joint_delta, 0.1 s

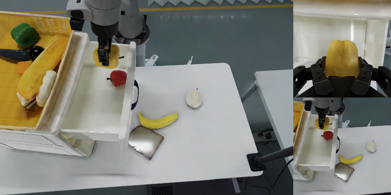R joints -14 -11 18 -120 -4 110 47, 503 20 378, 2 -13 -99, -100 -7 -1, 60. Camera 909 195 865, -47 -5 -88, -11 99 1

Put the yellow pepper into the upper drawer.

R495607505552462535541460
